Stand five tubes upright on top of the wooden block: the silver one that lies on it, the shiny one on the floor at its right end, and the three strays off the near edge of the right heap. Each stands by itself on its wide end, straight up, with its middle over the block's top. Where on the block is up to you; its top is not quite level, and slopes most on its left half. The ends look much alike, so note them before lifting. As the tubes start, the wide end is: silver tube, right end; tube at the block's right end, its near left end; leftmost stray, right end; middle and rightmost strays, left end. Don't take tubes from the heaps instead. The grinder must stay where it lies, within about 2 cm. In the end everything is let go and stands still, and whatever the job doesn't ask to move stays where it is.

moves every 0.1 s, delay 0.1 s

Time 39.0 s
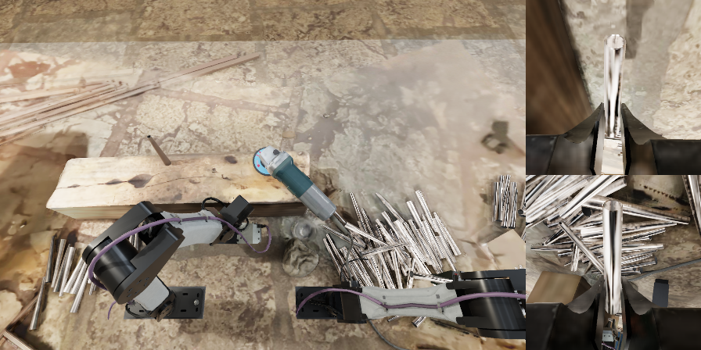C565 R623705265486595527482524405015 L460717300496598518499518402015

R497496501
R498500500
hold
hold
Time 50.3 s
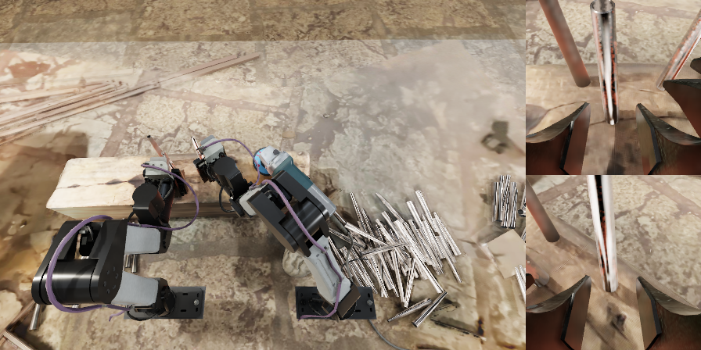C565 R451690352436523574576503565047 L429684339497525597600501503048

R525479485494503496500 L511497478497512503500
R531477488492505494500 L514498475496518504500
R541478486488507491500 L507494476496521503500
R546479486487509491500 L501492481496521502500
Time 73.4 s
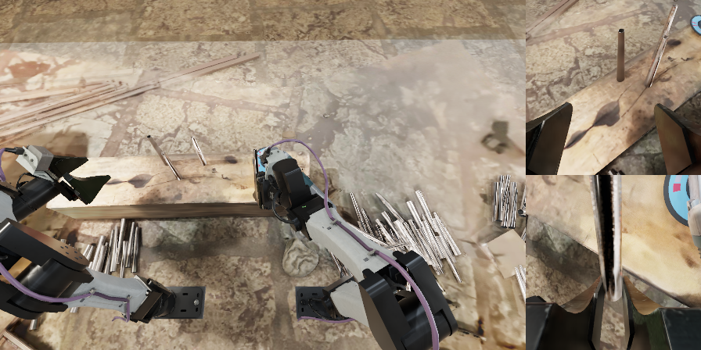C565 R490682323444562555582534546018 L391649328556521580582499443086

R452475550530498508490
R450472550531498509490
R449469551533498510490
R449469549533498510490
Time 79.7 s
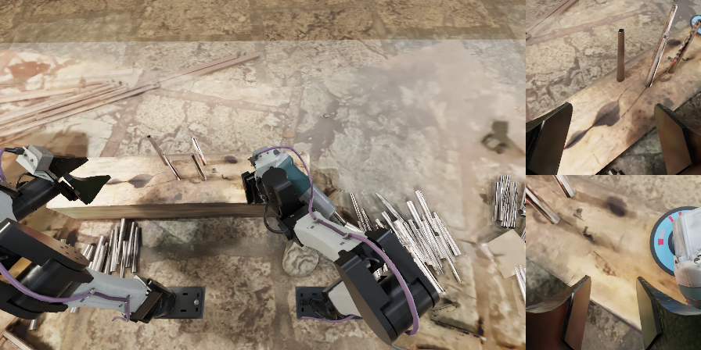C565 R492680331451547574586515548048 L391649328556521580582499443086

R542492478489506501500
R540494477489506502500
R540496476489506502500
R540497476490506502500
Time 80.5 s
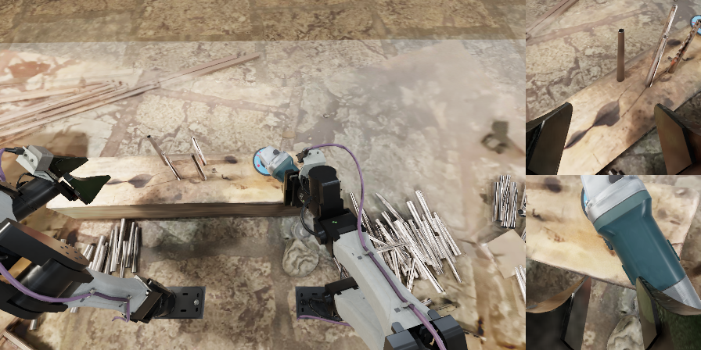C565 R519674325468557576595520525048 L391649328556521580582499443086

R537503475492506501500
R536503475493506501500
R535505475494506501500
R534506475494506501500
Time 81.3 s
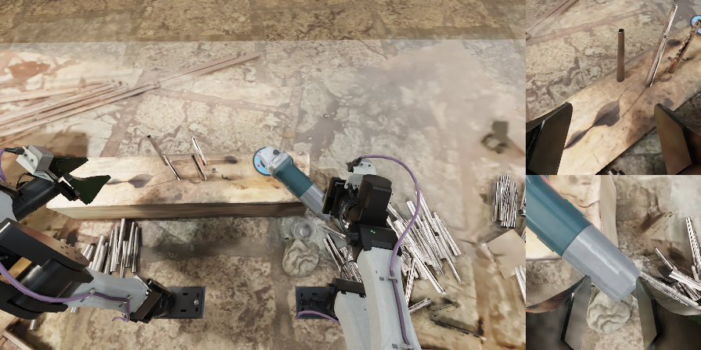C565 R551677315493568573598519492048 L391649328556521580582499443086

R527512475496506501500
R527513476496506501500
R527514476496506501500
R525516476496506502500
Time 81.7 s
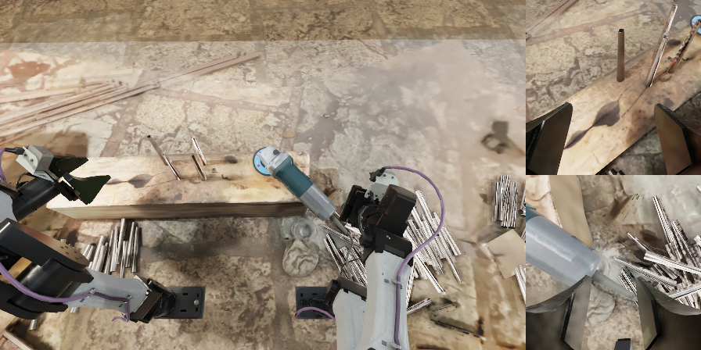C565 R562680309503572570596517479048 L391649328556521580582499443086

R523518476495506502500
R522521475495506503500
R521521475495506502500
R521521474496506502500
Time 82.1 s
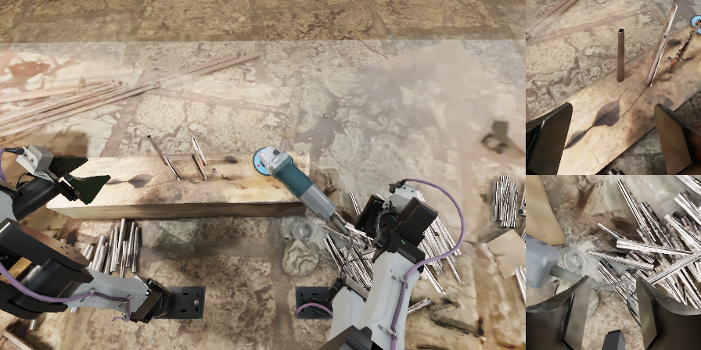C565 R576687300514577562591514462048 L391649328556521580582499443086

R521519475497506502500
R522518476498507501500
R522517477499506500500
R523517478500506499500
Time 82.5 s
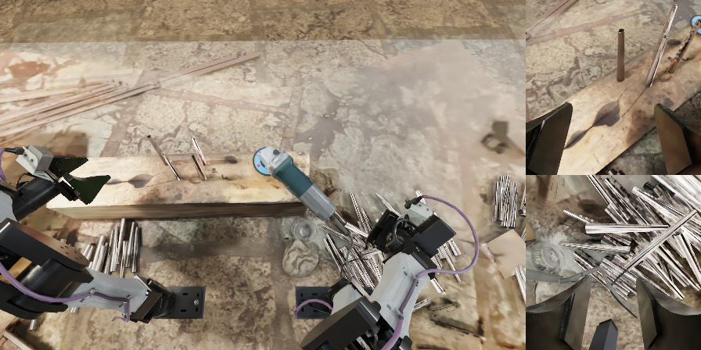C565 R584694290520582553585512449048 L391649328556521580582499443086

R524516478501507498500
R524516477501507497500
R524515477501507497500
R524514478501507497500
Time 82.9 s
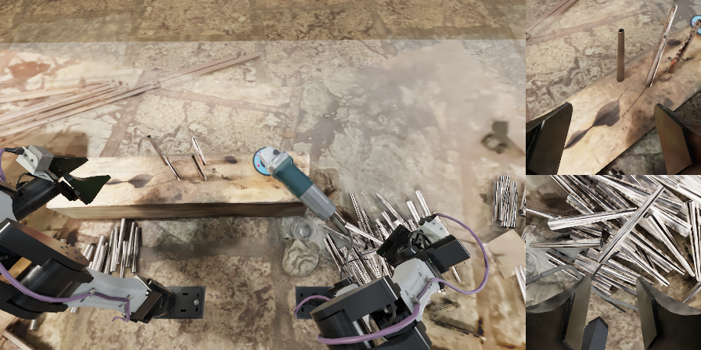C565 R593700280526585546577510437048 L391649328556521580582499443086

R523515477501507497500
R523515475500507496500
R522515474500507496500
R521515473500508495500
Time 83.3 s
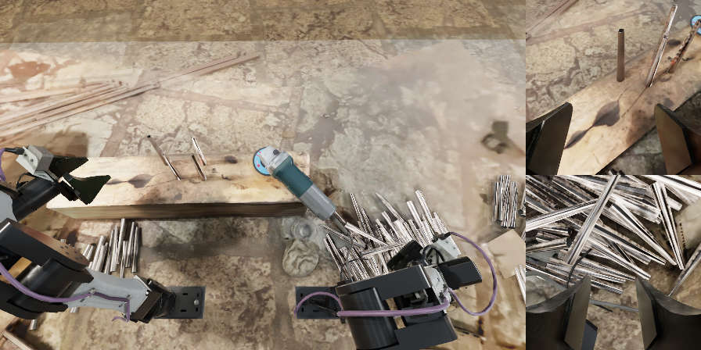C565 R600706271531587539569508428048 L391649328556521580582499443086

R522516471499509495500
R521516471499509495500
R522516469498509494500
R523515468498510494500
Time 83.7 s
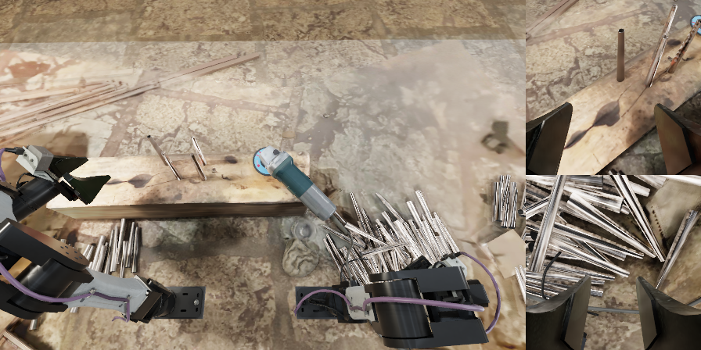C565 R606713260536587532559506419048 L391649328556521580582499443086

R525515467498510493500
R526515466498510493500
R529514466497510491500
R531511469497509490500
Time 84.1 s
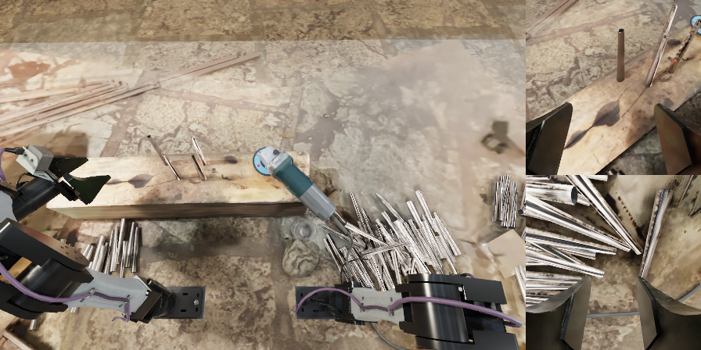C565 R609721249540588525547504412048 L391649328556521580582499443086

R528505477498506490500
R521506484499504493500
R514508490499502495500
R508510493500502497500
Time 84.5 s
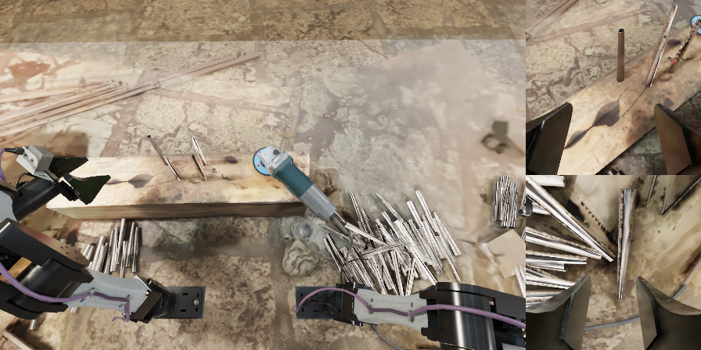C565 R614725244544587520541500409048 L391649328556521580582499443086

R505509494
R506507494501501497500
R506505495501501497500
R505505496501501498500
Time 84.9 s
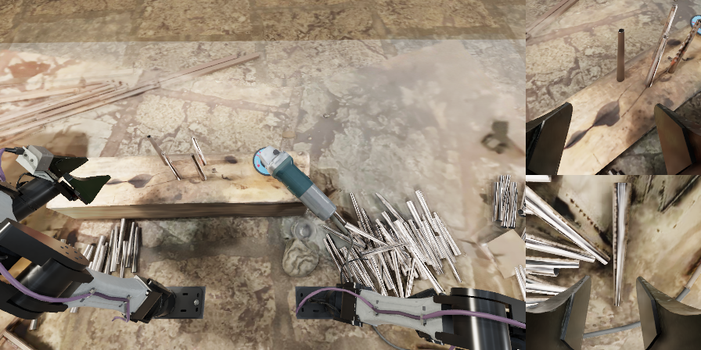C565 R613730242543588519539501408048 L391649328556521580582499443086

R506504497
R506504496501501498500
R505503496
R506500497
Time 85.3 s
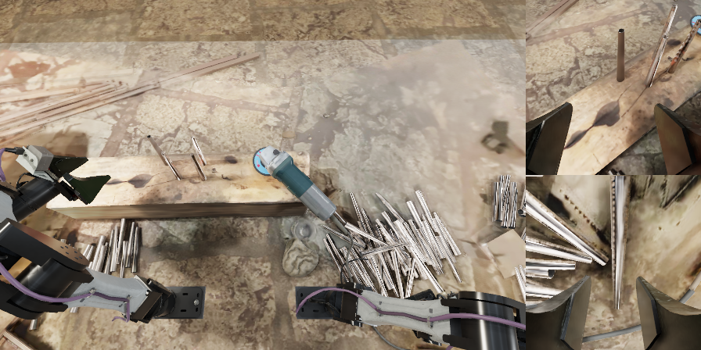C565 R612732242542589519538501408048 L391649328556521580582499443086

R506498498
R506497499
R505497499
R505498499
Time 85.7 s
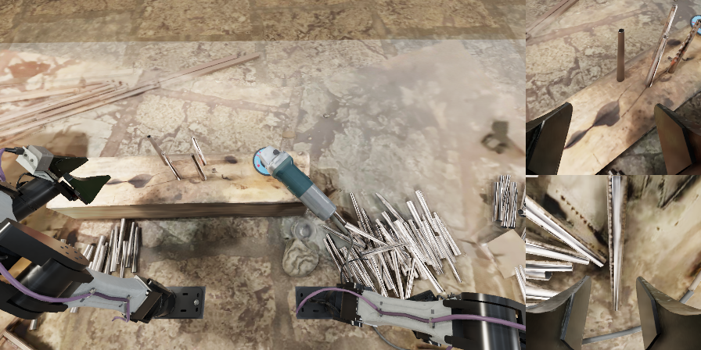C565 R613732241543588519538501407048 L391649328556521580582499443086

R504498500
R503498501
R502499502
R501499502
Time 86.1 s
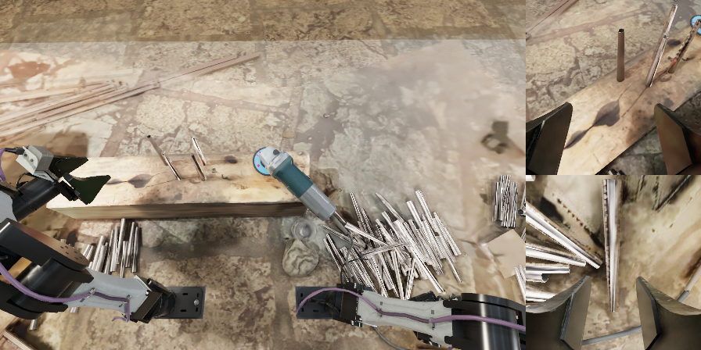C565 R614732241544588518538500407048 L391649328556521580582499443086

R501499502
R501499502
R500499502
hold
hold
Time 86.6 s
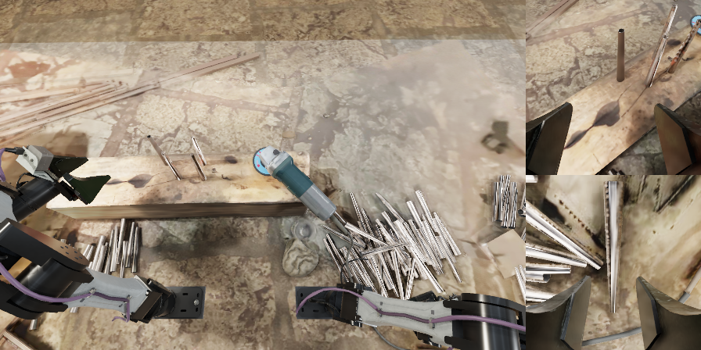C565 R614732241544588519538501408048 L391649328556521580582499443086

hold
hold
R498503497499498498486
R496506493498496495486
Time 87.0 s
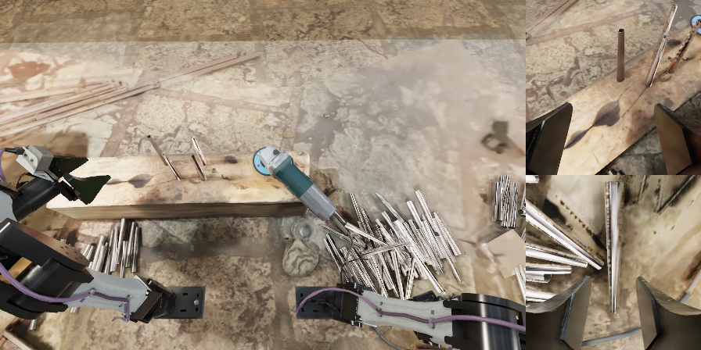C565 R614732241545587519539501408043 L391649328556521580582499443086

R490511492499498497492
R481516495
R483517500500499502500
R487516502
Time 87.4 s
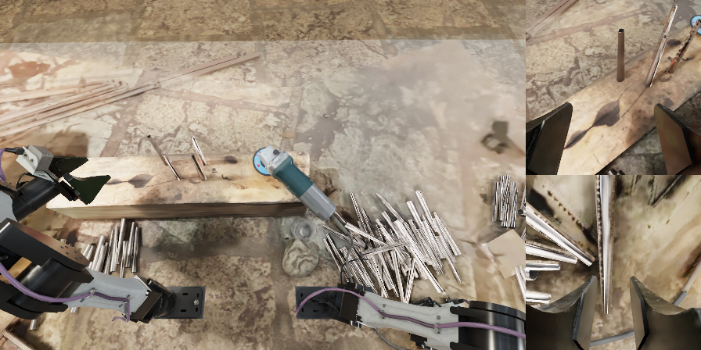C565 R611736238547586519539499408034 L391649328556521580582499443086

R492513503500499502500
R493511503
R494509502
R495509502
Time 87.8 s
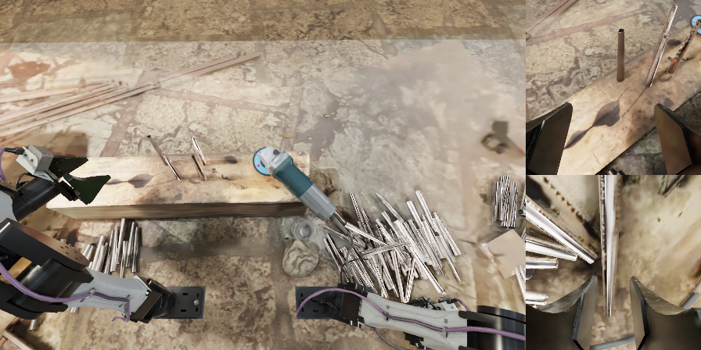C565 R610739239546587519540500408034 L391649328556521580582499443086

R495508502
R495507502
R495506502501500502500
R493507502
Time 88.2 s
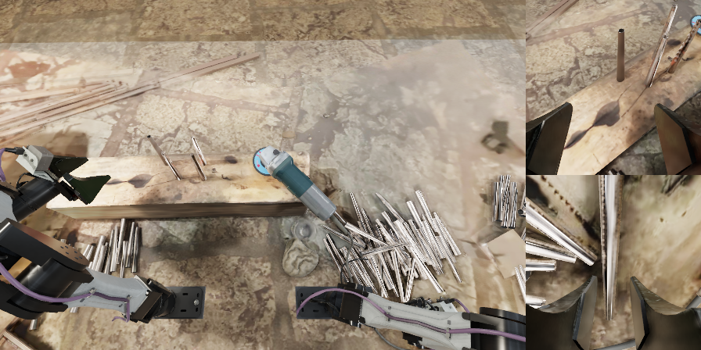C565 R610740239546586519540499408034 L391649328556521580582499443086

R493507503501500503500
R493506503501500503500
R493506502500500503466
R493506502500500503466
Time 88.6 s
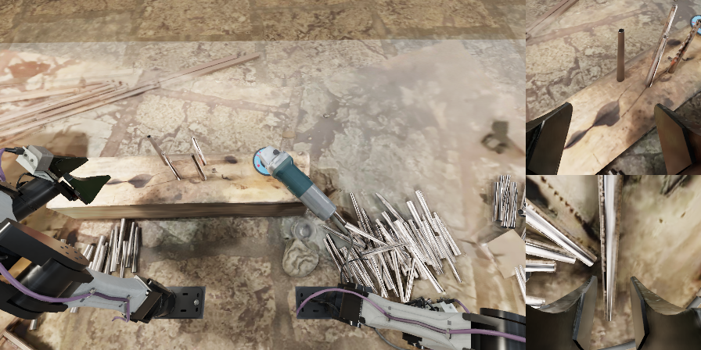C565 R610740239547586520540500408017 L391649328556521580582499443086

R493506501499500503483
R492506500499500504489
R492506500499500504489
R491506500499501504489
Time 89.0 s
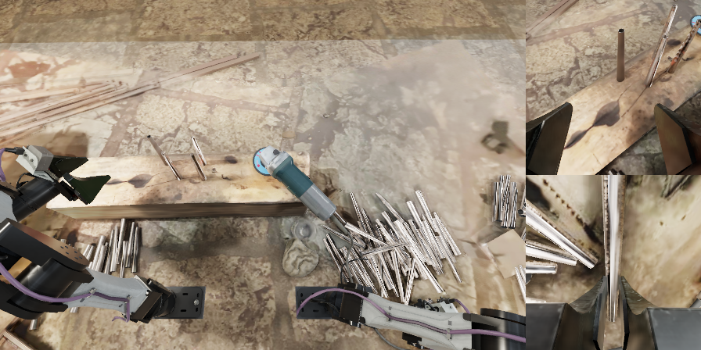C565 R611740239547586521540500408012 L391649328556521580582499443086

R487502501500500506490
R482499502501500509490
R488490498500500506490
R495480495499500503490
R487470491494500506490
R481463487489501509490
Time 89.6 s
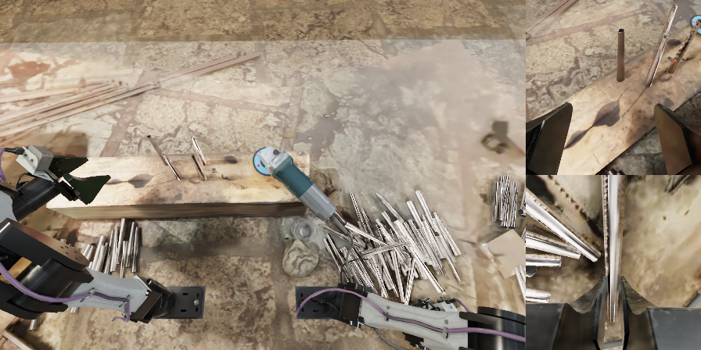C565 R610736238545587520540501409012 L391649328556521580582499443086

R480458490483498508490
R479457494479495506490
R479459505478490505490
R479461509477488504490
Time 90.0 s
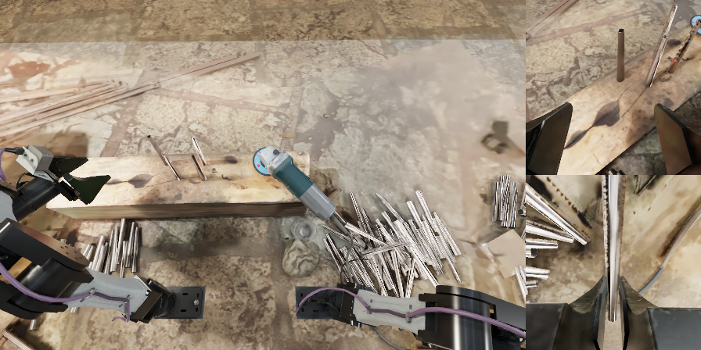C565 R610721237546588508545484412012 L391649328556521580582499443086

R479465515478486503490
R478468518478485502490
R477472521480483501490
R478474522481483500490
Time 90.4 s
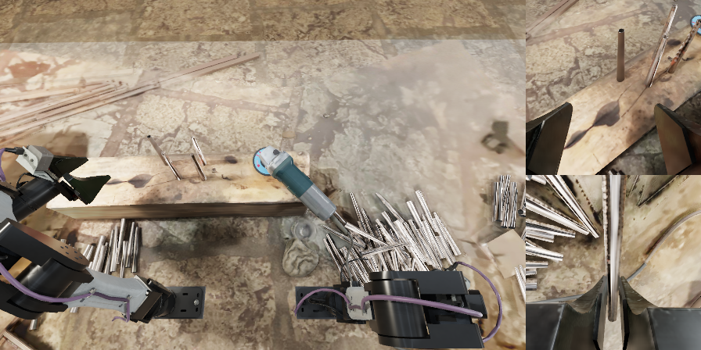C565 R609709247549587502562467429012 L391649328556521580582499443086

R477477521482483499490
R477478521483483498490
R477479519484484497490
R478479518484484496490
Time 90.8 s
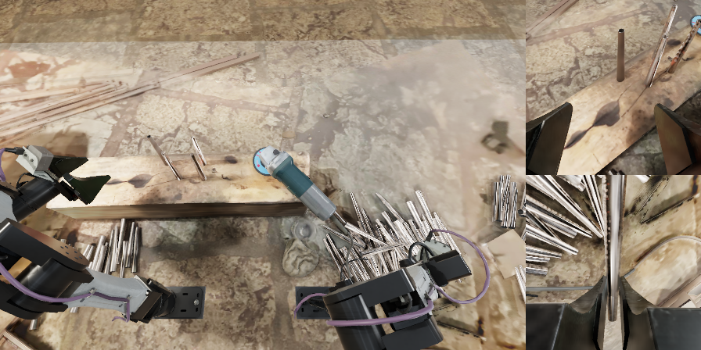C565 R604702259552585504576457451012 L391649328556521580582499443086

R478479518485484495490
R480476518486484493490
R482473518489484491490
R485470519490485490490
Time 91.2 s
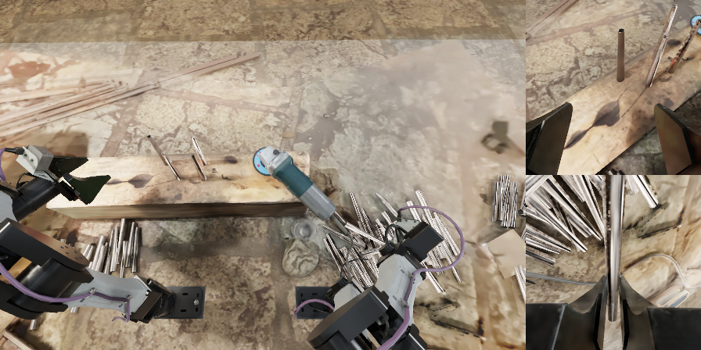C565 R597697269553584508584450479012 L391649328556521580582499443086

R493474510493493491490
R494473511494493490490
R491471513495491489490
R491472515497490490490
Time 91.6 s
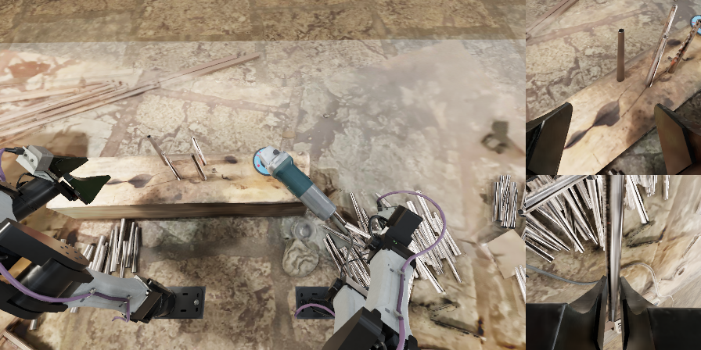C565 R592693276555582513583445498012 L391649328556521580582499443086

R496475511500495491490
R501480504501500492490
R502483502501501493490
R502483504502500494490
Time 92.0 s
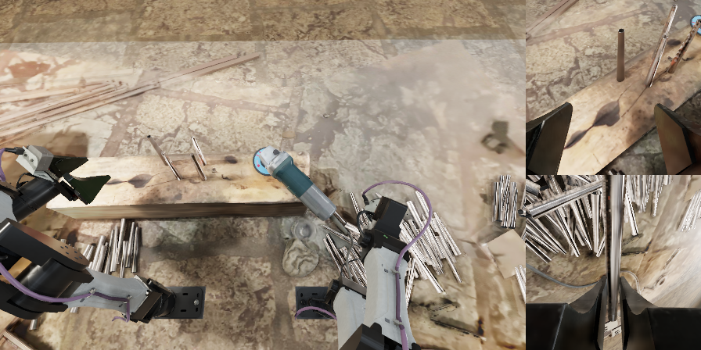C565 R589690281556581517581442507012 L391649328556521580582499443086

R502482505503501494490
R502482506504500493490
R502483505504501494490
R504484501503502494490
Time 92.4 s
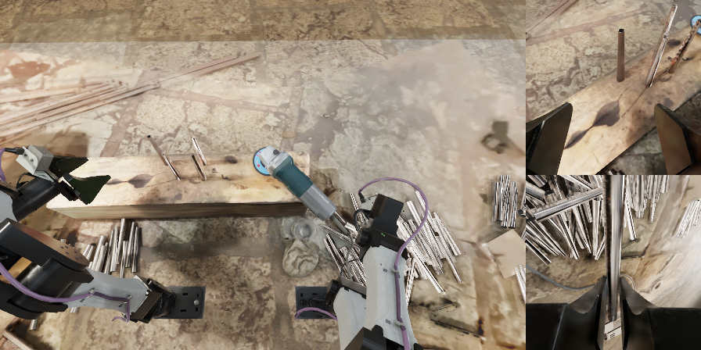C565 R588689283556581520581442509012 L391649328556521580582499443086

R505485499503503494490
R505485499503503494490
R505485499503503494490
R505486499503503494490
R505488499502503495490
